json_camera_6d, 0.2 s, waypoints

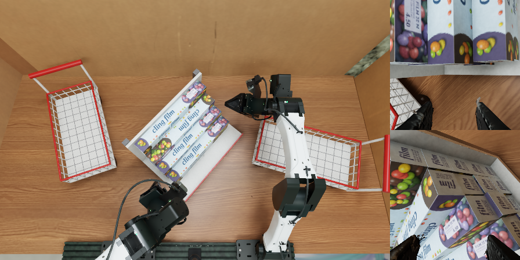R 133 -88 845, -78 -9 62, 60 14 78, 50. L -120 192 780, -8 -41 91, 58 72 38, 37. Camera 988, 0 -32 -95
{"right": {"position": [0.133, -0.088, 0.845], "rotation": [0.155, -0.986, 0.058, 0.604, 0.141, 0.785], "gripper": 0.050}, "left": {"position": [-0.120, 0.192, 0.780], "rotation": [0.811, -0.556, -0.184, 0.580, 0.720, 0.380], "gripper": 0.037}}

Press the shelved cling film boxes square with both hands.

{"right": {"position": [0.152, -0.088, 0.853], "rotation": [0.189, -0.980, 0.061, 0.637, 0.170, 0.752], "gripper": 0.049}, "left": {"position": [-0.117, 0.198, 0.762], "rotation": [0.791, -0.576, -0.206, 0.606, 0.691, 0.393], "gripper": 0.050}}
